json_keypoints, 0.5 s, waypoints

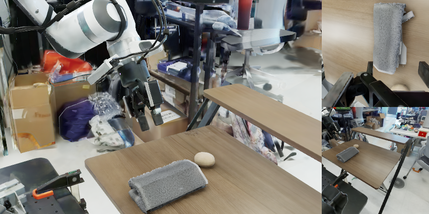R 566 203 143, 5 -56 -83, -8 82 -57, 70. Camera 142 -596 592, 45 80 -40, 87 -49 0
{"arm": {"points": [559.9, 270.1, 242.0, 569.6, 165.5, 168.5, 562.3, 239.6, 117.5]}}

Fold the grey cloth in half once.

{"arm": {"points": [558.8, 270.2, 240.9, 567.9, 164.9, 168.5, 560.9, 237.9, 117.0]}}
